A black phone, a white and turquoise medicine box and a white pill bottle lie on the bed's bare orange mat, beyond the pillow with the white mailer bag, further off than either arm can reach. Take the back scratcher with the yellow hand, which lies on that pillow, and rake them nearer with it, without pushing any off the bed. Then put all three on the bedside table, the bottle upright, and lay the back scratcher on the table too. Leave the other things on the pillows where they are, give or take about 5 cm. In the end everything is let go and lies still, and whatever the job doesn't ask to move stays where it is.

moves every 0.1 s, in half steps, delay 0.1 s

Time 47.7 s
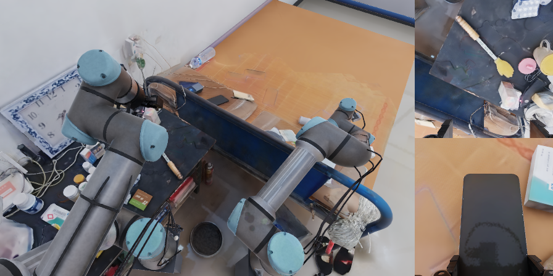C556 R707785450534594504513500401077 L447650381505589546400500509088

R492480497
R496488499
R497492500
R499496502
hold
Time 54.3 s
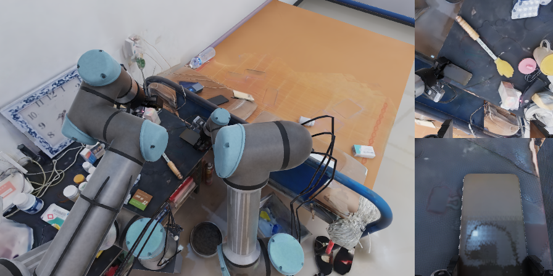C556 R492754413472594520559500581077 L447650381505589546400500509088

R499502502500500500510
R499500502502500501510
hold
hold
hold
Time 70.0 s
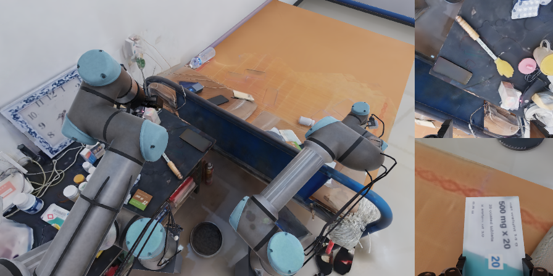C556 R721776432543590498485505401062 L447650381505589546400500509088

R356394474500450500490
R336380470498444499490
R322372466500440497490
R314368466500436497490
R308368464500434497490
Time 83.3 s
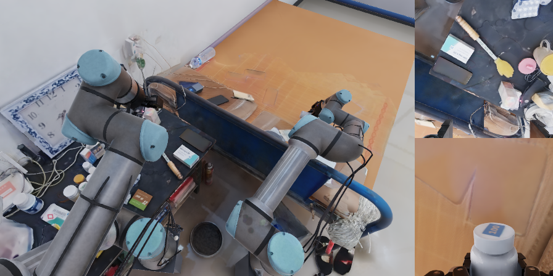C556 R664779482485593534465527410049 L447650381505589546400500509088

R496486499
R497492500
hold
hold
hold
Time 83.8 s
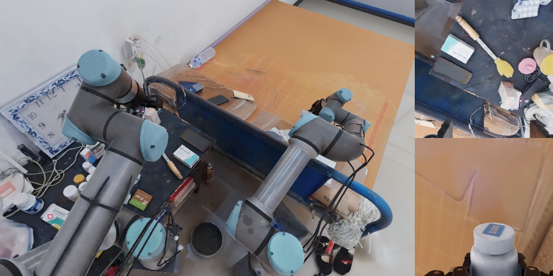C556 R663777482485593534466527410049 L447650381505589546400500509088

hold
hold
hold
hold
hold
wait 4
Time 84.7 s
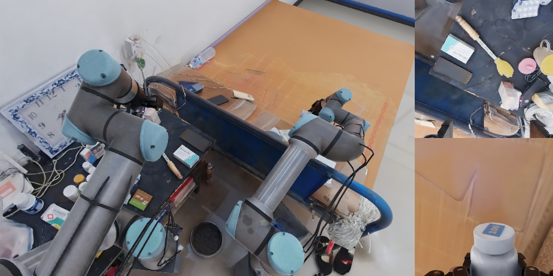C556 R663777482485593534466527410049 L447650381505589546400500509088

hold
R495492496501498498490
R488486493504496498490
R467466484509490494490
R450446476514484491490
R420418464521476488490
R397396452526468484490
R373374440533462482490
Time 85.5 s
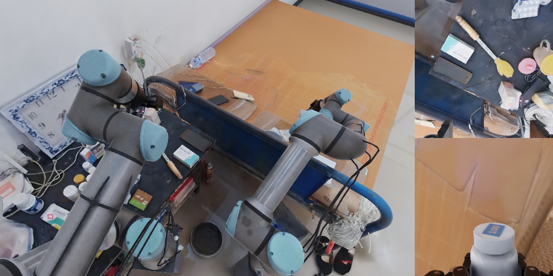C556 R659773480486592537470532410049 L447650381505589546400500509088

R356358432538456478490
R344350426541454478490
R337344421542452476490
R333344420543452475490
R331344419543450475490
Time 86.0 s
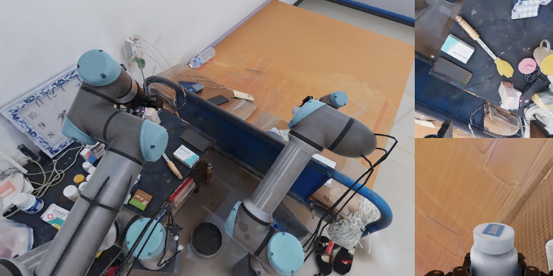C556 R637751470485584552496552414049 L447650381505589546400500509088

R328346417543450475490
R326348415543450475490
R325350414545450476490
R323354413545450476490
R322356412546450474490
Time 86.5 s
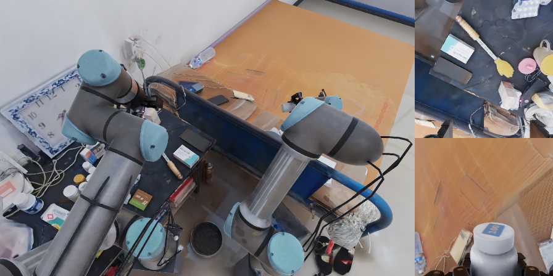C556 R612728458480573565524568431049 L447650381505589546400500509088

R319360412546450474490
R316366410546448474490
R312370408546448474490
R309378405546448474490
R306386403546448474490
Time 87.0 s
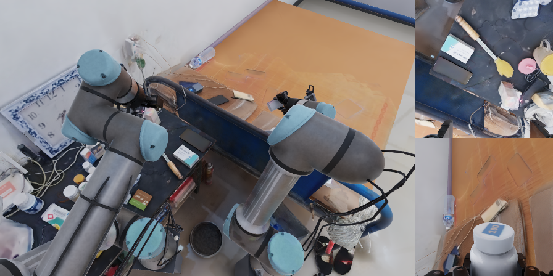C556 R585707445471560575549577458049 L447650381505589546400500509088

R301402399546448474490
R296414396546448474490
R291440392546448474490
R289464388544450473490
R288490383544450473490
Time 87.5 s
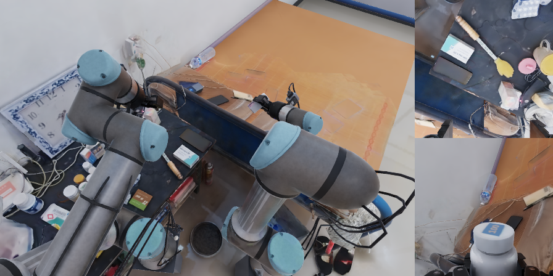C556 R555693430457546578566575492049 L447650381505589546400500509088

R292510378543450475490
R296528373545450476490
R299540368545448476490
R304554365545448476490
R308560360543450475490
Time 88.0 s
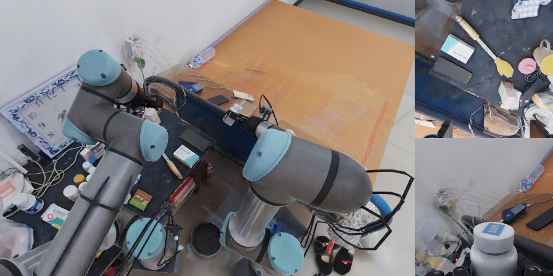C556 R524695413442535574573563527049 L447650381505589546400500509088

R312566358543450475490
R314572354543450475490
R317576354543450475490
R320580354545450476490
R322582353544450477490
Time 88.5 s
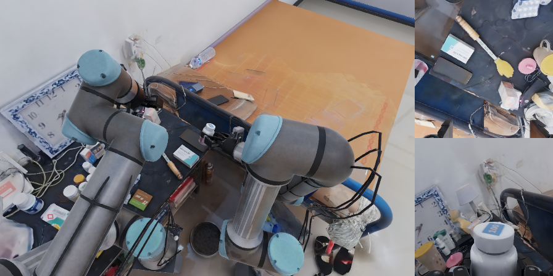C556 R496705392428528564569543558049 L447650381505589546400500509088

R325584353544450477490
R328588352542450476490
R331590352542450476490
R339590360541454478490
R348590369538456478490
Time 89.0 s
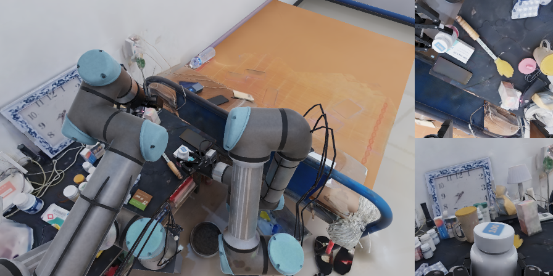C556 R469718371417525549554520582049 L447650381505589546400500509088

R371598398532466484490
R392606424525474486490
R423602453516484492490
R447594474509490494490
R469574488505494496490
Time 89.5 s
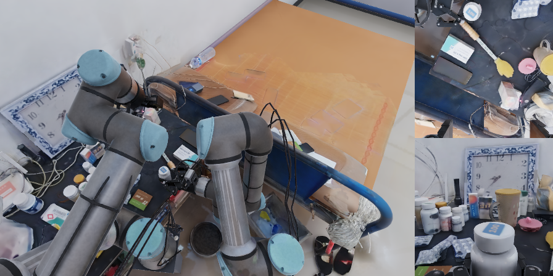C556 R451733357411526539540502591049 L447650381505589546400500509088

R485558494
R492538497
R497522498
R498512499
R498506499
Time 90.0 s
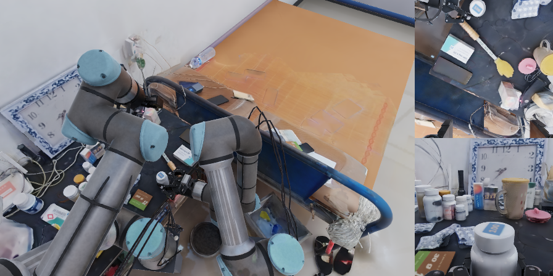C556 R448741356411526537539500592049 L447650381505589546400500509088

R498504499500500500519
R498504499500500500519
R498502499500500500519
R500502500500500500519
R500500500499500502518
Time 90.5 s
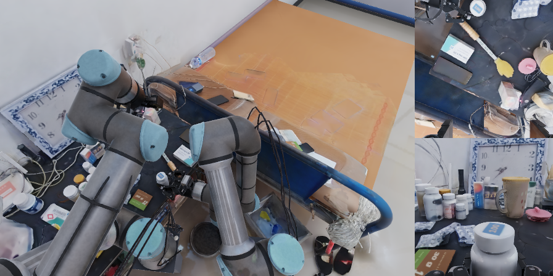C556 R448742355411526537539500592057 L447650381505589546400500509088

hold
hold
hold
hold
hold
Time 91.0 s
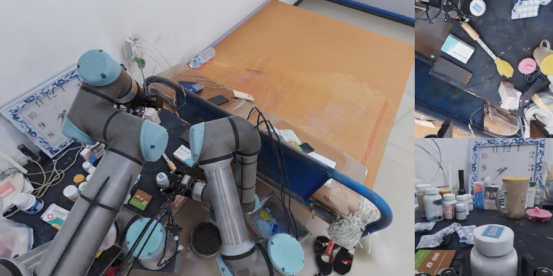C556 R448742355411526537539501592068 L447650381505589546400500509088

R504492498
R507482498
R512456494501500498507
R520430490501500498507
R529398487501500498514
R537372483500500500514
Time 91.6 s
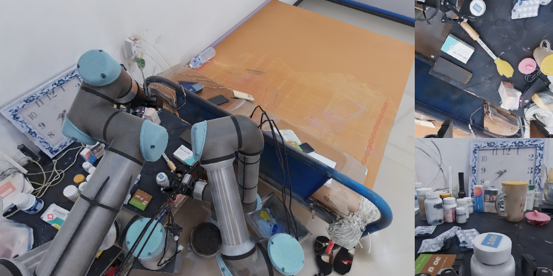C556 R449737355411526537539501592070 L447650381505589546400500509088

R537368483500500500514
R536374482500500500511
R529400484500500500508
R521426488500500500506
R514454491
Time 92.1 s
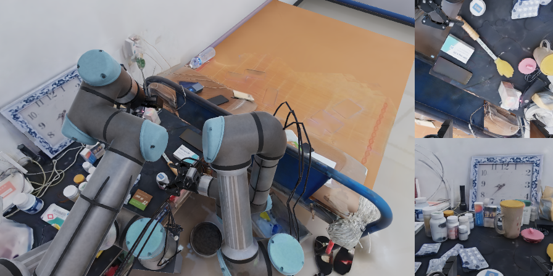C556 R454719353411526537539501592085 L447650381505589546400500509088

R509474494
R505486496
R502494497
R501496498
hold
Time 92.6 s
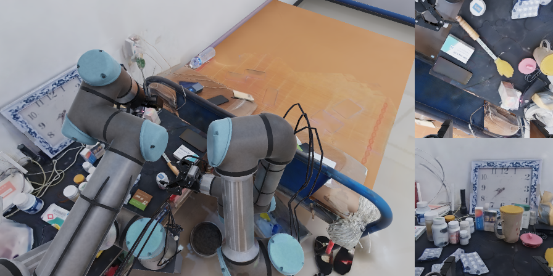C556 R456715352411525537539501592087 L447650381505589546400500509088

hold
hold
hold
hold
hold
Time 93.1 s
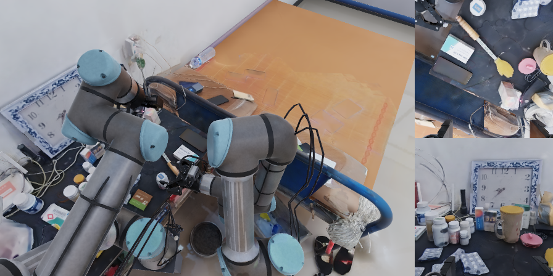C556 R456714352411526537539501592087 L447650381505589546400500509088

hold
hold
hold
hold
hold
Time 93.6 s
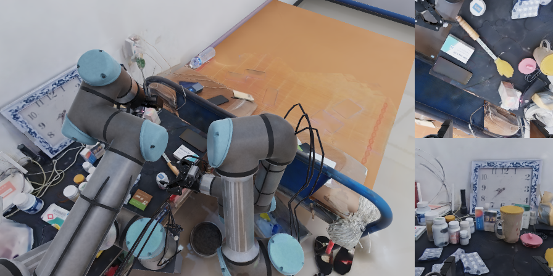C556 R456714352411526537539501592087 L447650381505589546400500509088

hold
hold
hold
hold
hold
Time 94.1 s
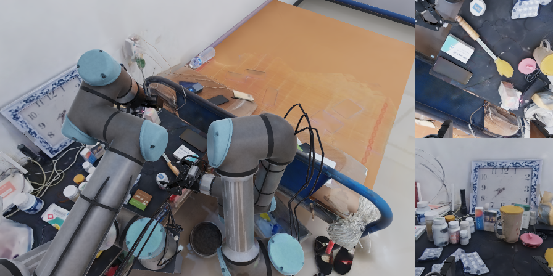C556 R456714352411526537539501592087 L447650381505589546400500509088

done
